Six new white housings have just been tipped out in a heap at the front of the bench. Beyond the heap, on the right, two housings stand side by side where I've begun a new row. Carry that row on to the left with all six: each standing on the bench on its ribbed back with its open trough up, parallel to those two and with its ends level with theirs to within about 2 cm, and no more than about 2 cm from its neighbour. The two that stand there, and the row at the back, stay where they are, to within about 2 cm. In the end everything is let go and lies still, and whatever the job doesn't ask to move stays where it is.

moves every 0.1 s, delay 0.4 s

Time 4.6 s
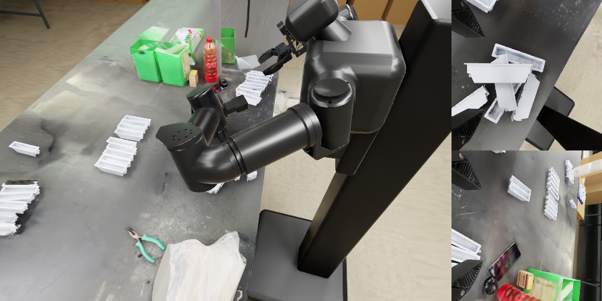C547 R533670535419558490489502599103e630649471 L496694434524595519535510407104e479608339

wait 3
L501505501500500500460
L502511503500500499460
L504512503500500499463
L504514501500500500478
L503515501500500500494
L503517500
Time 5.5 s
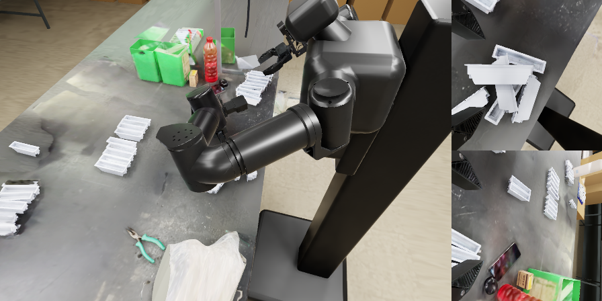C547 R533670535419558490489502599103e630649471 L496695434523595519536510407093e479609339

L503516501
L504515501
L503512500
L503510500
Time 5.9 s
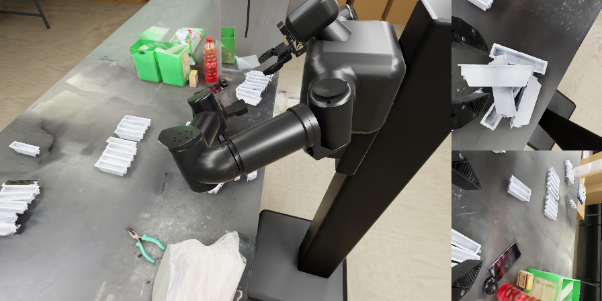C547 R533670535419558490489502599103e630649471 L496701436523595520536511407063e480612341

L502507500499500500468
L502504499499500499468
L501502499500500499475
L501501499500500500491
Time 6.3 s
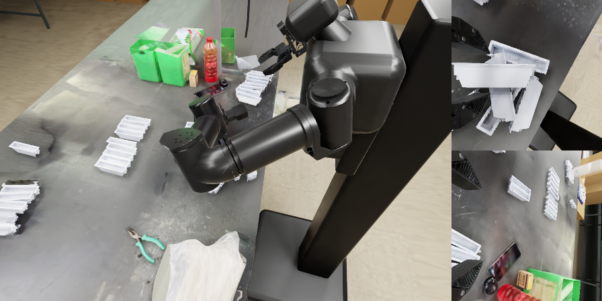C547 R533670535419558490489502599103e630649471 L497705436524595520536510407063e480614342

L501501499500500500494
L501501499500500500494
L501489499500500500494
L501477499500500500504
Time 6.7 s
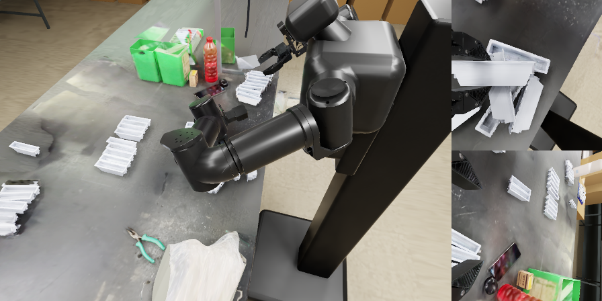C547 R533670535419558490489502599103e630649471 L497707436524595519536510407038e480615343

L494473499505504505500
L487476498509507510500
L485481493510507512500
L485482492510508512500
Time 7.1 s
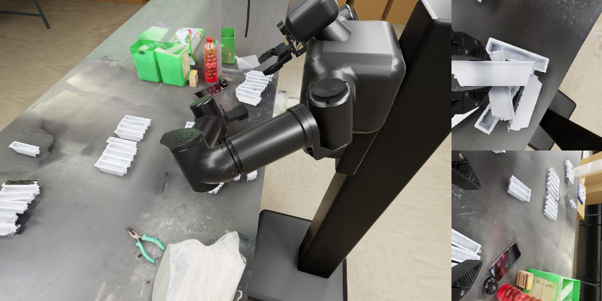C547 R533670535419558490489502599103e630649471 L498705436524595519536509407038e480614342

L486483491510508512500
L485483492510507512500
L485483491509507511500
L484483491509507511500
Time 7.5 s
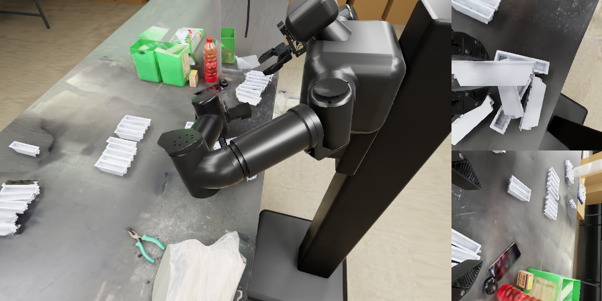C547 R533670535419558490489502599103e630649471 L494697435516595527527522406038e480609336

L484483492510507512500
L485483491510507512500
L485483491510507511500
L484483491510507511500
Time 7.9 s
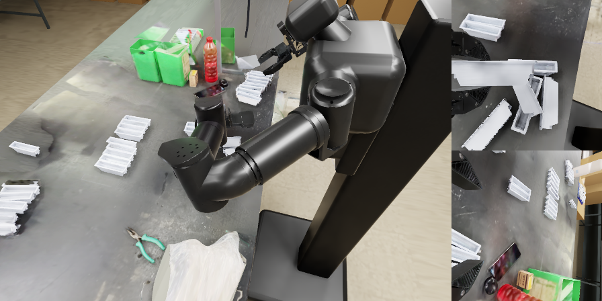C547 R533670535419558490489502599103e630649471 L488689432503591541509541409038e485604323

L484483491509507512500
L485483491509507512500
L491489495506504507500
L495497496
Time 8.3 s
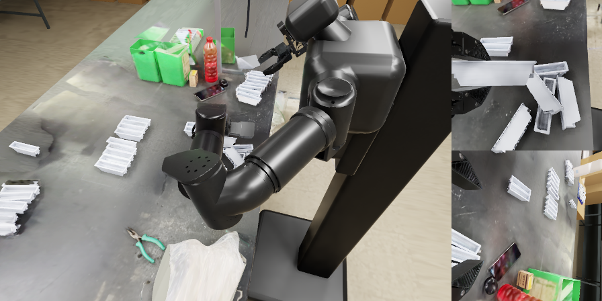C547 R533670535419558490489502599103e630649471 L484683430495585553493553415038e490601314

hold
hold
hold
hold
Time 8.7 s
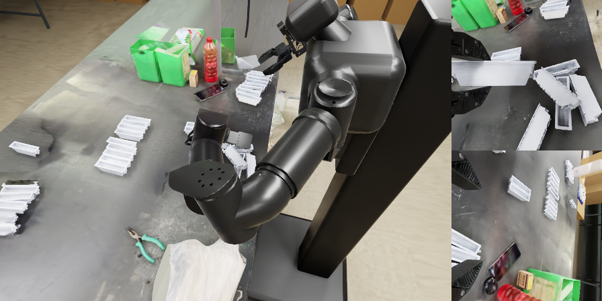C547 R533670535419558490489502599103e630649471 L478678427489576564477560424038e496599306

R500499501e501499502
R500497503502499500500e506495507
R501493507504498499500e512489514
R501490509505496498500e517482522
R499487511506495497500e520475529
R496484510507494497500e522468534
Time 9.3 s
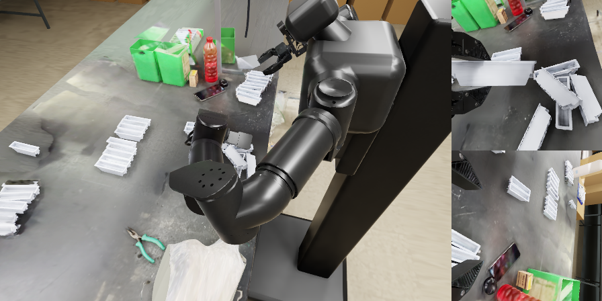C547 R532670535419558490489502599103e631648472 L478678427489576564477560424038e496599306

R491481507507493498500e521461539
R486481502506491498500e518455543
R480482496505490497500e512450548
R473483487503489497500e504447551
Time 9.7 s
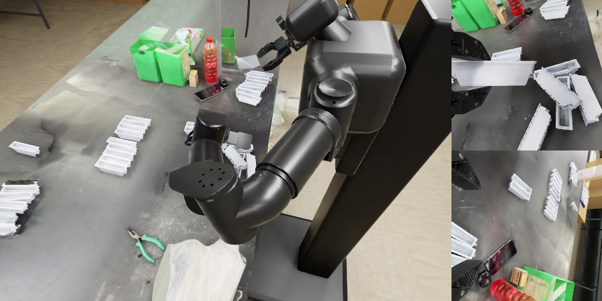C547 R531664538420560490483495598103e637641482 L478678427488576564477560424038e496599306

R466486477501488497500e494445553
R462491468498488497500e484445553
R459496457494488497500e473448552
R458503447491489496500e462453550
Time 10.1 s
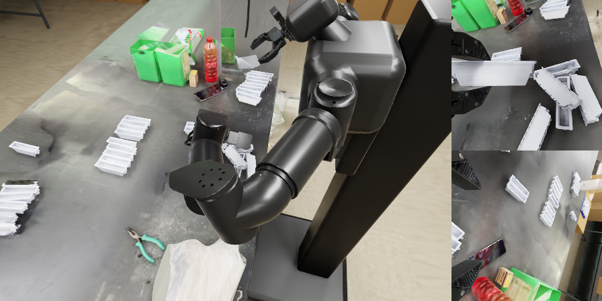C547 R525657538422561486474489596103e643626496 L478678427488576564477560424038e496599306

R459510438489490495500e453461546
R463515430486492493500e445470541
R468520424484493491500e440480535
R474524420483495489500e437491529
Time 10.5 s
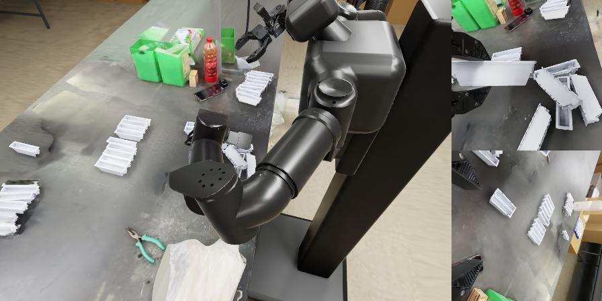C547 R506651523427561469457494590103e634603520 L478678427488576564477560424038e496599306

R481526418482497488500e436501522
R488527418482498487500e439509515
R495528420482499485500e442516509
R501526424484500484500e447521503
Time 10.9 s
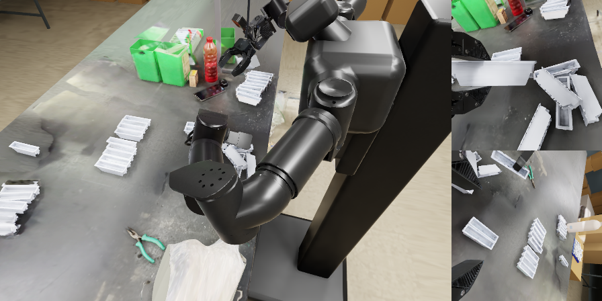C547 R490655495436558450450517585103e613593535 L478678427488576564477560424038e496599306

R505523430486501484500e454524499
R508520437487501485500e461525496
R510517446489500486500e468524494
R510513457492500488500e476521493
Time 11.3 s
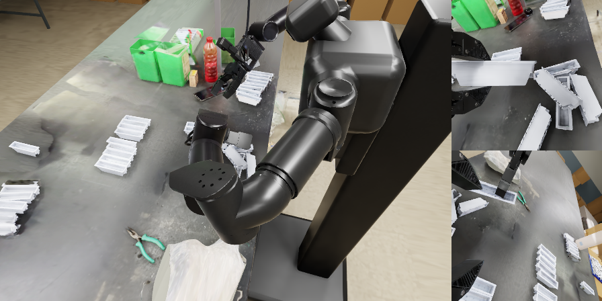C547 R485665463446554435456547576103e590596541 L478678427488576564477560424038e496599306

R508508468494500492500e484516494
R505505481496500495500e491509496
R502503493e496504498
hold
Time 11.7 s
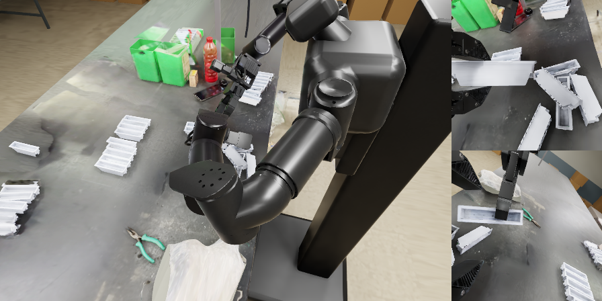C547 R487672440456553427468567567103e575605540 L478678427488576564477560424038e496599306

hold
hold
hold
hold
